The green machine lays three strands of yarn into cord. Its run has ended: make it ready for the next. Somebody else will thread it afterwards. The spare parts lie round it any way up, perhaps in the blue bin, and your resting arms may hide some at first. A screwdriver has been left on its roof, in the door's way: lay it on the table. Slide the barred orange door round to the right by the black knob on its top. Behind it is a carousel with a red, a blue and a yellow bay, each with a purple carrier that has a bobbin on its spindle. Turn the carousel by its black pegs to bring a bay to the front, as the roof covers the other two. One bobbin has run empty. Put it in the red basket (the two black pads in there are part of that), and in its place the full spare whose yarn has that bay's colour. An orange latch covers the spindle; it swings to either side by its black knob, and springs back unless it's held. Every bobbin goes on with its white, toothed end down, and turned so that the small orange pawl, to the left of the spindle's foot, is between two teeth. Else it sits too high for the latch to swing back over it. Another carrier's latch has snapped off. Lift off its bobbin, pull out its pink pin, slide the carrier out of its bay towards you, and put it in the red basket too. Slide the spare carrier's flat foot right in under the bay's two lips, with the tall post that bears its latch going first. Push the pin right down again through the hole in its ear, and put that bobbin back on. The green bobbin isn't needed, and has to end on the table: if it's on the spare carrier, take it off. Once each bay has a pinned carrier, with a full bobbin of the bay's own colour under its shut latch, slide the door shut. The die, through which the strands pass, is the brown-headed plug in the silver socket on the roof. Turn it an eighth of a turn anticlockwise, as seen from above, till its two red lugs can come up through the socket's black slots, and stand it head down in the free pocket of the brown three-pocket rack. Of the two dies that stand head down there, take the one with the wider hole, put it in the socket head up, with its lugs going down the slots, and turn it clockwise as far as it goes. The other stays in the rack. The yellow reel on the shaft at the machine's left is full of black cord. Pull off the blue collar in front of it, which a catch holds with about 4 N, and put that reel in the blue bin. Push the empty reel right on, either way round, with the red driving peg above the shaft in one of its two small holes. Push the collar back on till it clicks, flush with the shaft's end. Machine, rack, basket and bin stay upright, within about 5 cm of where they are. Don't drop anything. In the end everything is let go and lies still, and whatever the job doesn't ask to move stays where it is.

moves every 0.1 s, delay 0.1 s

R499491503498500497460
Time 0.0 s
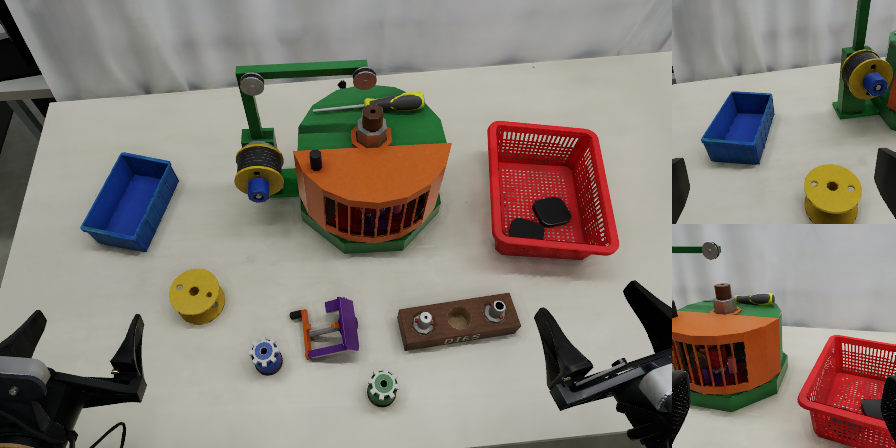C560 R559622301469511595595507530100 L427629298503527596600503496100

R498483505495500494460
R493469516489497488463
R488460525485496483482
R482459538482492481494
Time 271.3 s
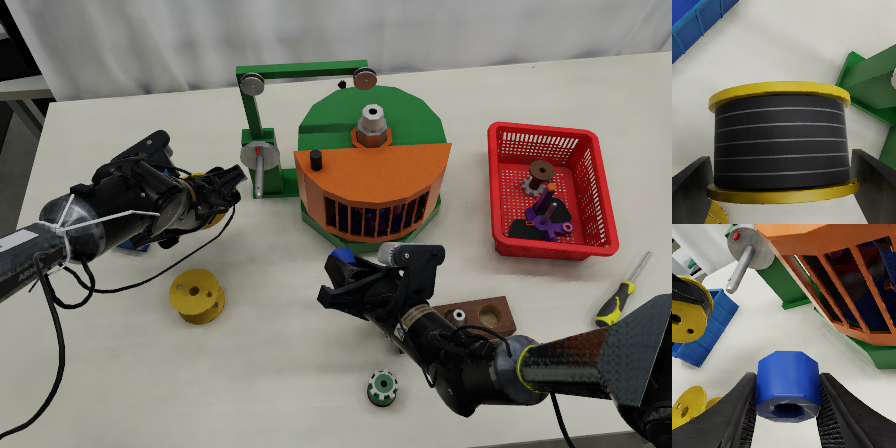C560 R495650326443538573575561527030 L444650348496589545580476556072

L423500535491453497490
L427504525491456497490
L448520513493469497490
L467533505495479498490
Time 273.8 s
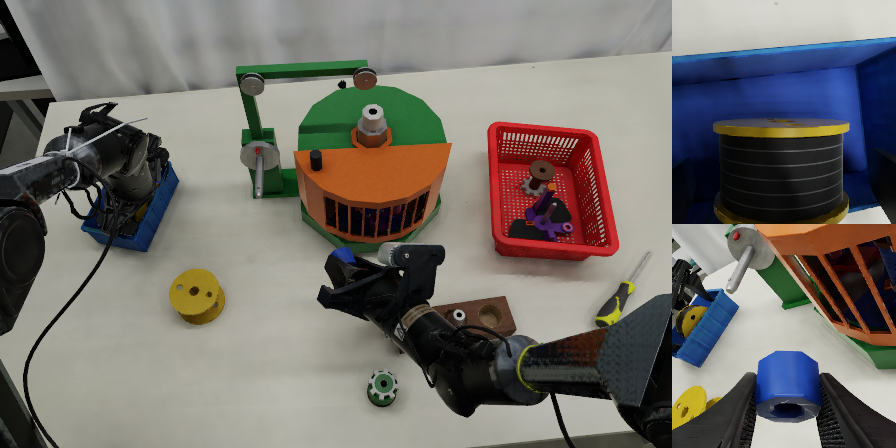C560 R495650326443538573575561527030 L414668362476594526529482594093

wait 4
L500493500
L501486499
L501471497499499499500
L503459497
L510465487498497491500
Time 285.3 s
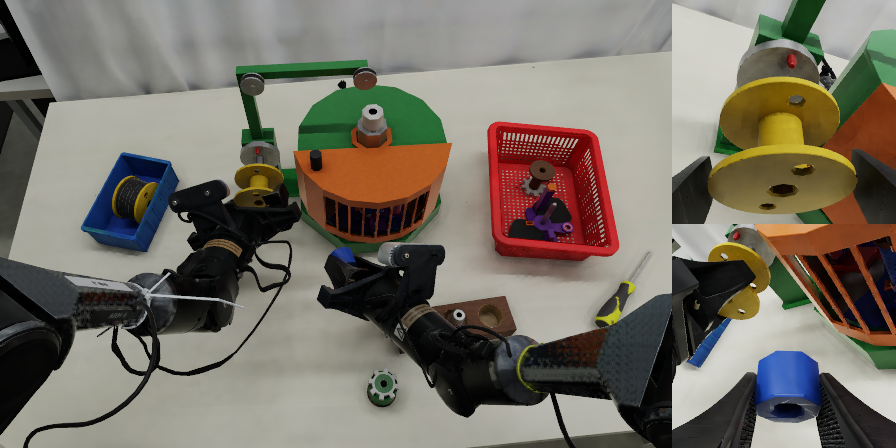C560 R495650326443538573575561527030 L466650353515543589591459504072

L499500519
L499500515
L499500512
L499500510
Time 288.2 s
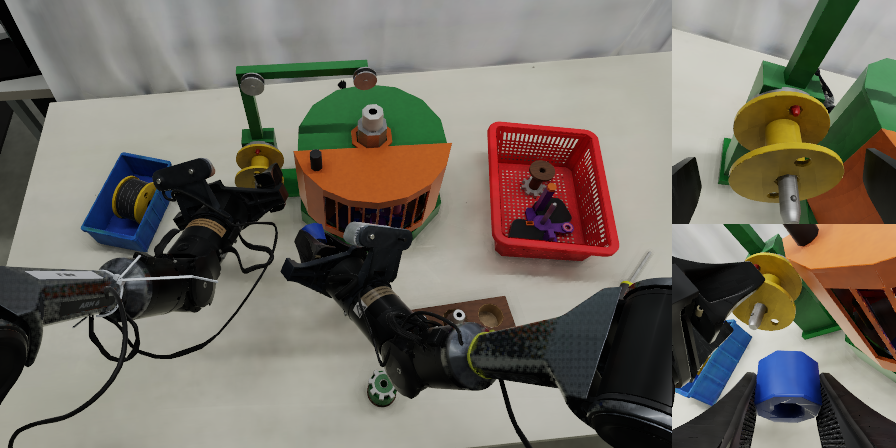C560 R480645336450530581572566520030 L460641356520538590591459496087

R450516525492514506490 L473454490512516502500
R465517523492509504490 L474463483510517506500
R483514523494505501490 L474478473505516510500
R494511523496502500490 L472488467502515513500
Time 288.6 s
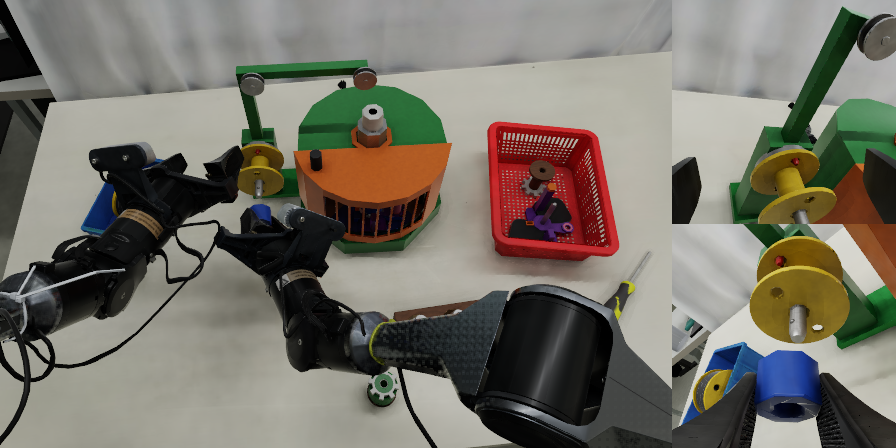C560 R466648343458532585569572507030 L451628353533527590590463478087

R500508516497501499490 L471501462497513516500
R501508509 L470510460494511518500
R499507503 L476514466493507515500
R499507501 L481514474493504512500
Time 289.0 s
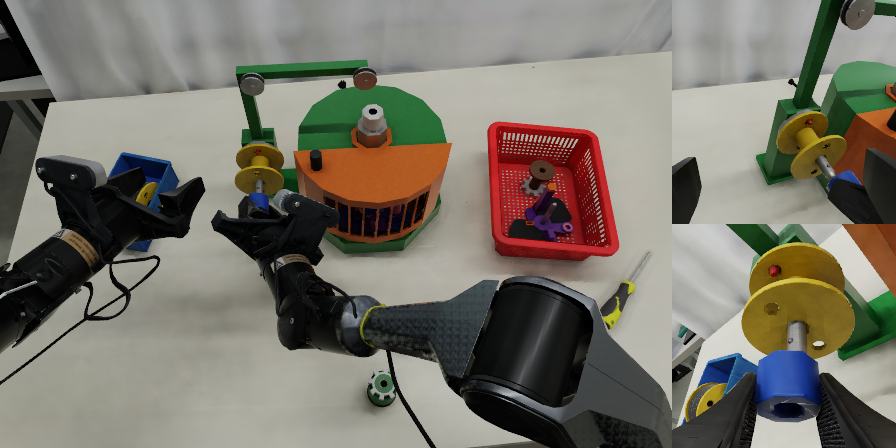C560 R465649347460533585569572505030 L441627341540535585591478466087

R499507501 L490509485496502506500
R500507501 L494505493498500503500
R500506501 L497502497
R501503501 L498500499
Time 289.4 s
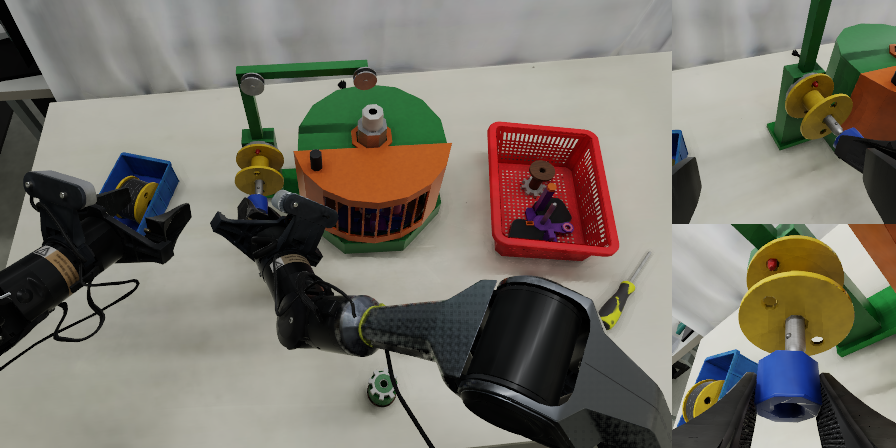C560 R465650347460534585570571504030 L438629336540542582592484463087

hold
hold
hold
hold
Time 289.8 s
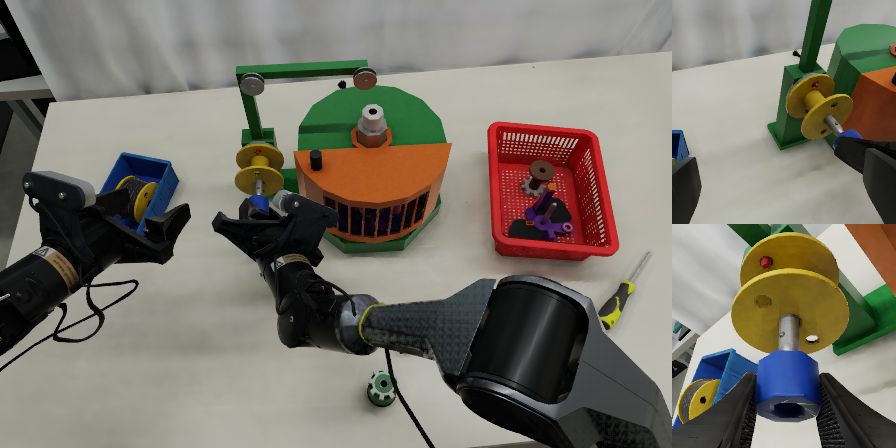C560 R465651348460535585570571504030 L438629336539542582592484464087

hold
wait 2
R500500502
R501500505500501501490
R501500507
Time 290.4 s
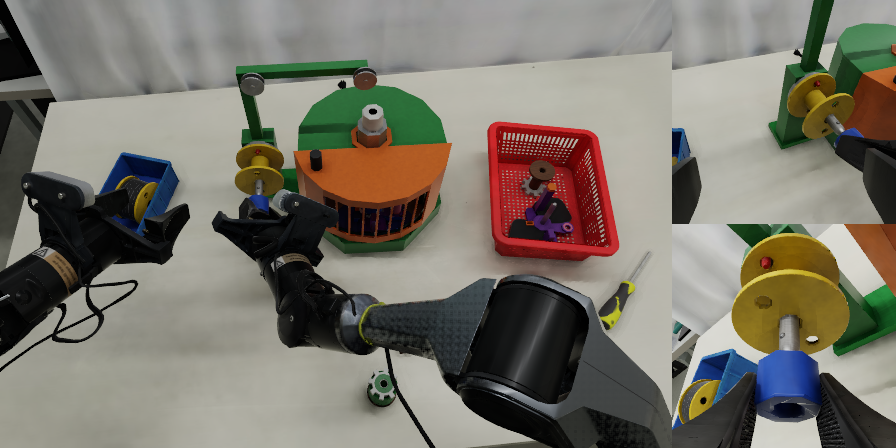C560 R465650348460535585570571504030 L438629336539542582592484464087

R500500509501501501490
R500501509
R499501510
R499500511
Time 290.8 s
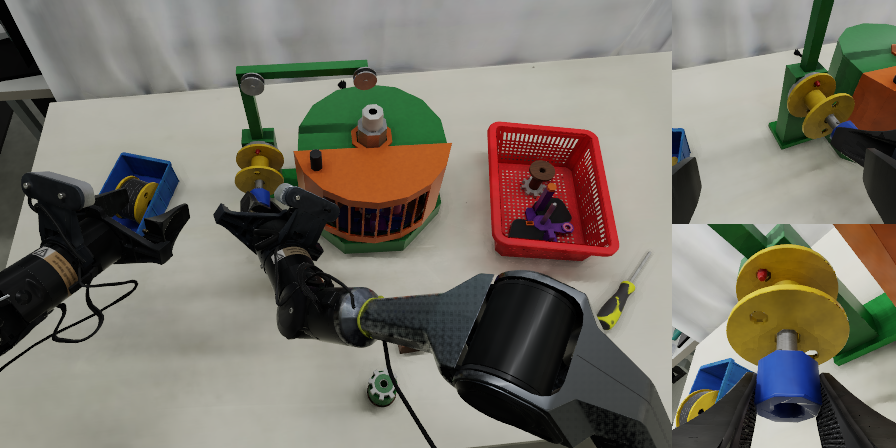C560 R465651351461534585569572503030 L438629336539542582592484464087

R500499512
R500500512
R500500513501500498490
R500500511
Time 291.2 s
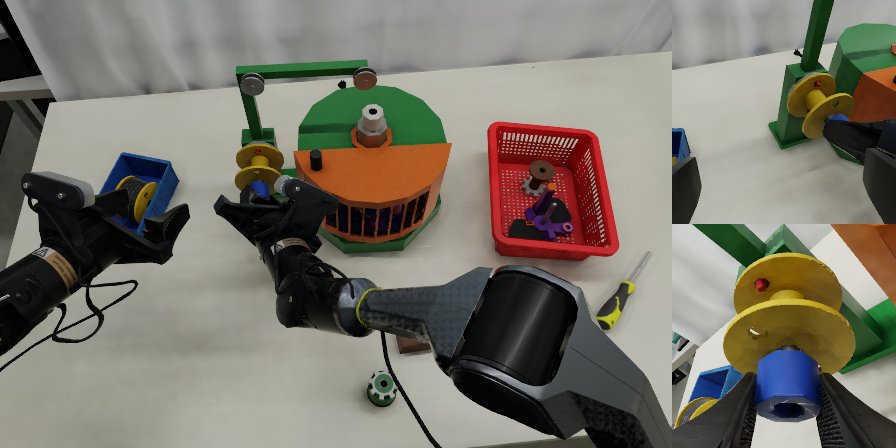C560 R464651355461534585569572502030 L438629336539542582592484464087

R500500508
R500500501
R501499497
R501499498
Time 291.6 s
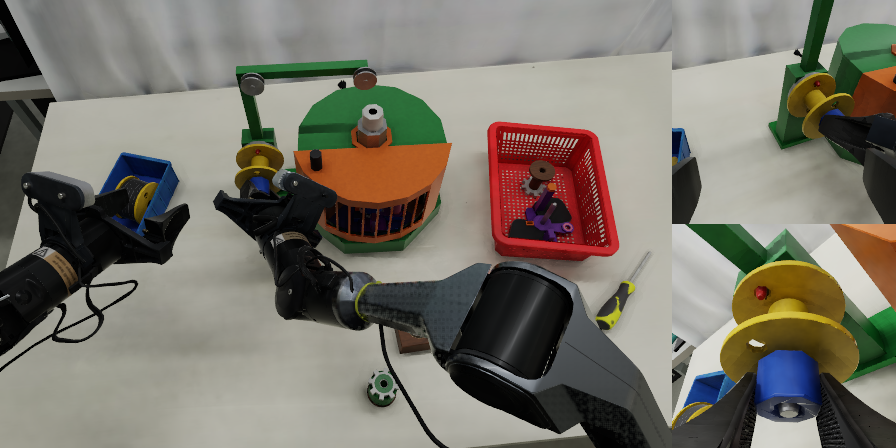C560 R464651356461535585570571503030 L438629336539542582592484464087

R501500498
R501500498
R501500498
R501500498
R501500498
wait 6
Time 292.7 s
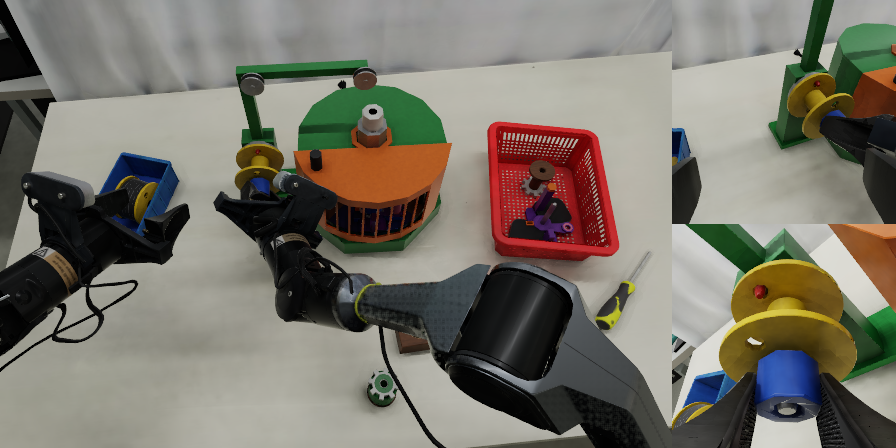C560 R464651355461534586570571503030 L438629336539542582592484464087

R500499500500499500517
R500499500500499500516
R500499500500500500510
R499497501
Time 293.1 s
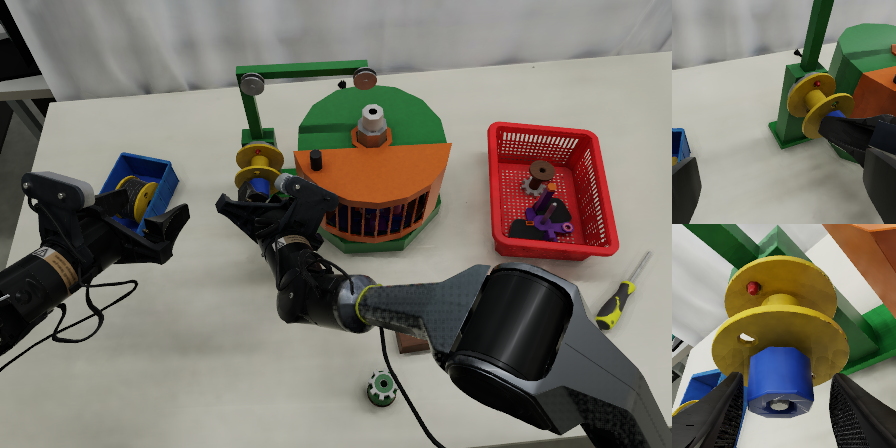C560 R465652355461535585570571502045 L438629336539542582592484464087

R498496501
R499497501
R499497501
R499497501
R502496495
R504494489
R510490476
R514487467
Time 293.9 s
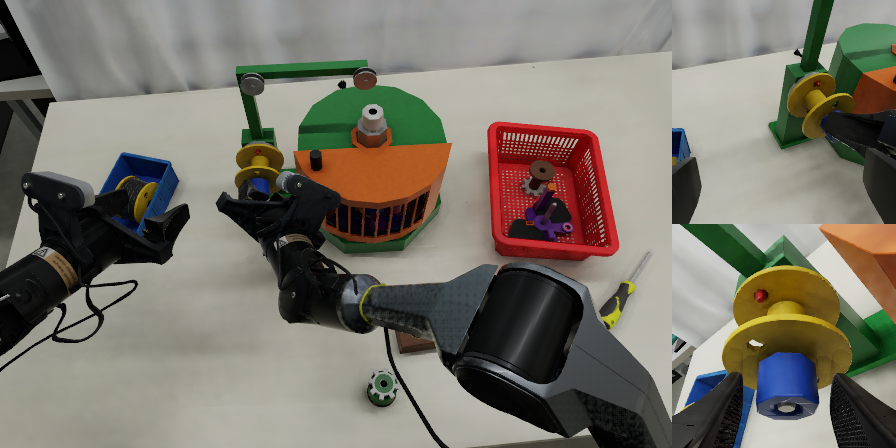C560 R466649354461535585570571503045 L438629336539542582592484464087

R516481462
R518477462
R516481470
R514486477
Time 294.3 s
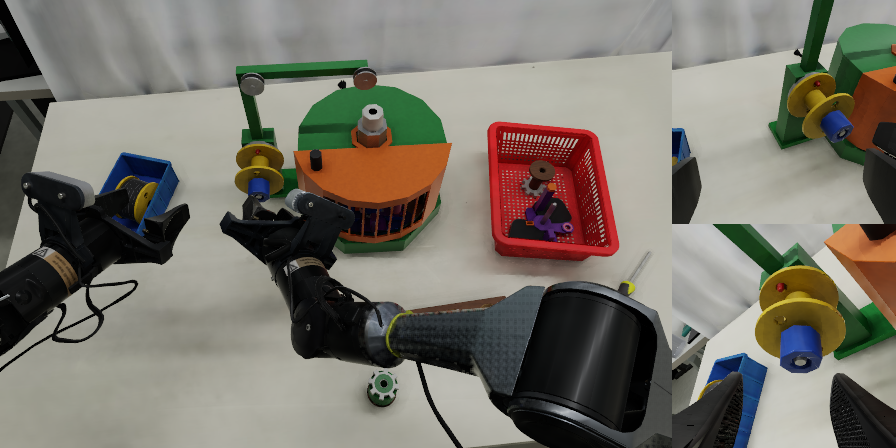C560 R470640340459534585569572505045 L438629336539542582592484464087

R510495488
R507501494
R505504498
R504504498
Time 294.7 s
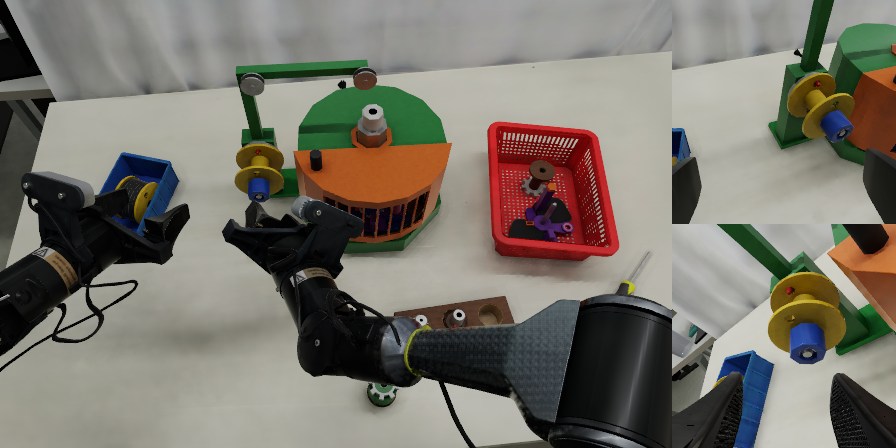C560 R472638338460534585569572504045 L438629336539542582592484464087

R504504499
R504504499
R503503499
R502502499
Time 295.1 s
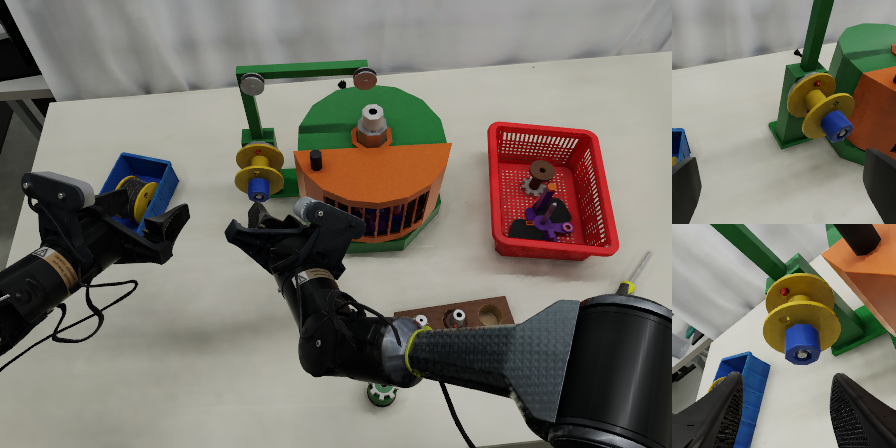C560 R473639338461534586570572504045 L438629336539542582592484464087

hold
hold
hold
hold
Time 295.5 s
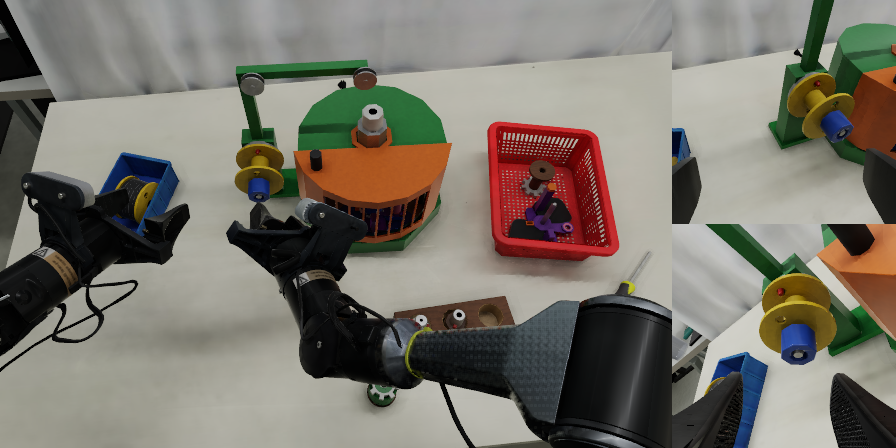C560 R473639337461534586570571503045 L438629336539542582592484464087

hold
hold
hold
hold
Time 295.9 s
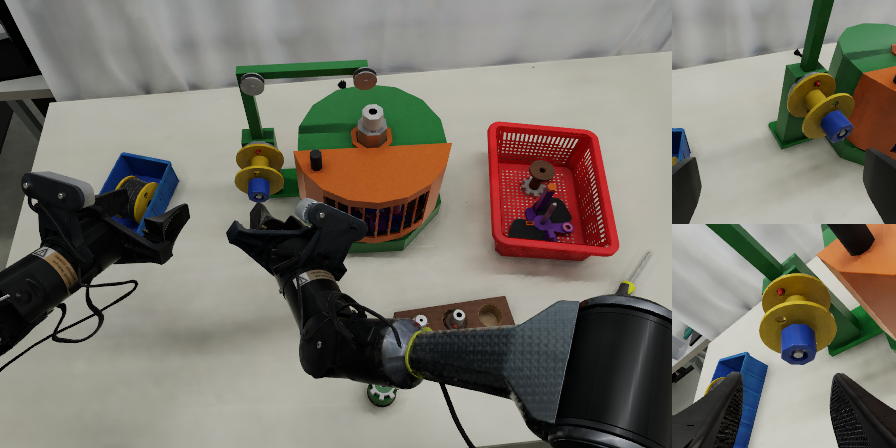C560 R473639337461534586570571503045 L438629336539542582592484464087

hold
hold
hold
hold
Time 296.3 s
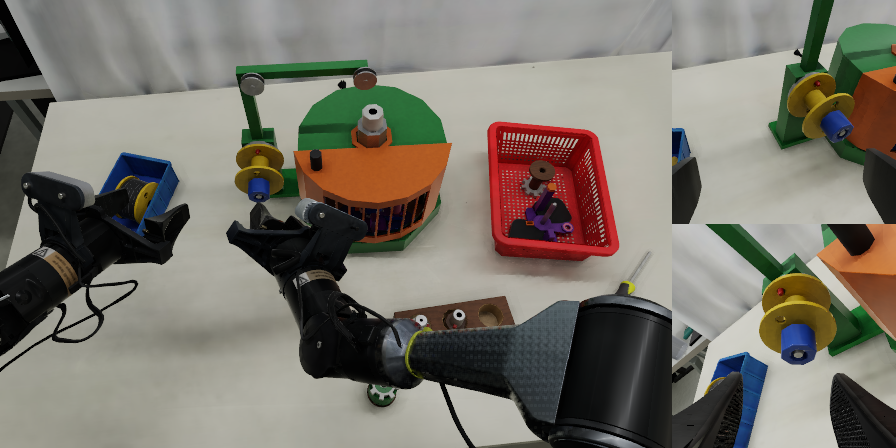C560 R473639337461534586570571503045 L438629336539542582592484464087

hold
hold
hold
hold
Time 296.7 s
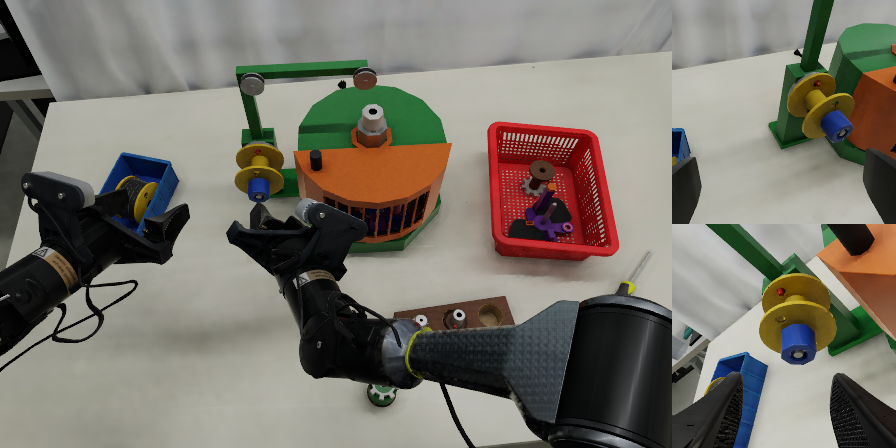C560 R473639337461534586570571503045 L438629336539542582592484464087

done
